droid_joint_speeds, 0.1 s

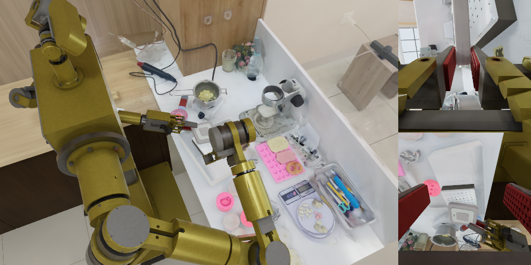R joints -31 65 -161 119 68 -89 -3, 371 -168 218, 0 31 -95, -100 0 0, 82. L joints -39 -102 148 -109 107 29 25, 347 51 124, 89 -32 -31, -30 11 -95, 17. Camera 103 -609 1178, 21 50 -84, 92 -38 0

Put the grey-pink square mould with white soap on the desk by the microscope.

[0.00, 0.00, 0.00, 0.00, 0.00, 0.00, 0.00, 0.00, 0.02, -0.04, 0.14, -0.21, -0.49, 0.01, 0.68, 0.90]
